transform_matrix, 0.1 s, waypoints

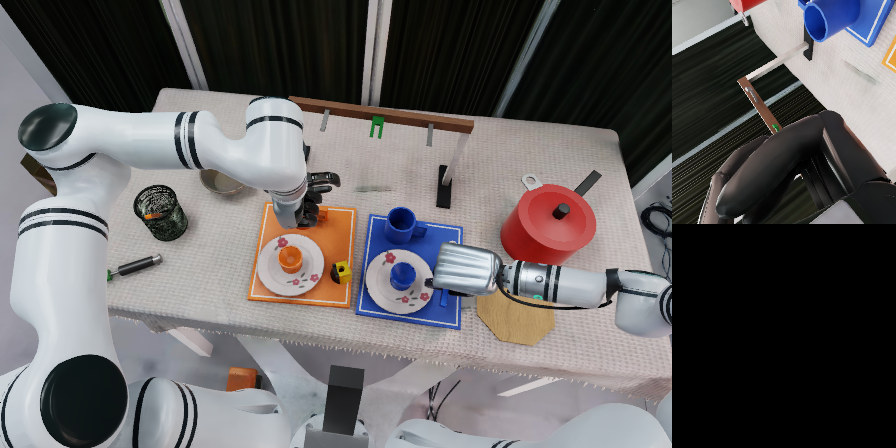R 308 -164 58, -26 9 -96, 12 99 6, 11, tips -19 103 109, -40 114 133, -37 79 86, -44 88 62, -63 86 55. L 405 65 215, 69 -64 -34, 10 55 -83, 25, tips 4 94 112, 25 117 141, 24 83 82, 40 84 70, 57 81 61. Camera 5 1 834, 47 7 -88, 15 -99 0
right matrix: -0.958 0.123 -0.260 0.308 0.102 0.990 0.094 -0.164 0.269 0.063 -0.961 0.058; gripper: 0.011; thumb: -0.019 0.103 0.109; index: -0.040 0.114 0.133; middle: -0.037 0.079 0.086; ring: -0.044 0.088 0.062; little: -0.063 0.086 0.055
left matrix: -0.716 0.103 0.690 0.405 -0.536 0.553 -0.638 0.065 -0.448 -0.827 -0.341 0.215; gripper: 0.025; thumb: 0.004 0.094 0.112; index: 0.025 0.117 0.141; middle: 0.024 0.083 0.082; ring: 0.040 0.084 0.070; little: 0.057 0.081 0.061

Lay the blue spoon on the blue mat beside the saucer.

right matrix: -0.959 0.111 -0.261 0.303 0.090 0.992 0.090 -0.171 0.269 0.062 -0.961 0.044; gripper: 0.000
left matrix: -0.720 0.107 0.686 0.405 -0.529 0.555 -0.642 0.065 -0.449 -0.825 -0.343 0.215; gripper: 0.031; thumb: 0.004 0.095 0.111; index: 0.025 0.116 0.140
